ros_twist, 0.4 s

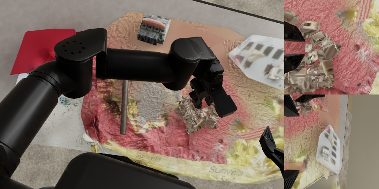R 380 -342 186, 80 20 -57, 25 -97 1, 103. L 411 -133 28, -12 -23 -96, -69 72 -9, 27. Camera 150 -1 859, 24 10 -97, 37 -93 0

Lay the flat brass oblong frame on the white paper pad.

right_twist: {linear: {x: 0.000, y: 0.000, z: 0.000}, angular: {x: 0.00, y: 0.00, z: 0.00}}
right_gripper: {position: 0.103}
left_twist: {linear: {x: -0.014, y: -0.014, z: 0.000}, angular: {x: 0.00, y: 0.00, z: 0.00}}
left_gripper: {position: 0.028}
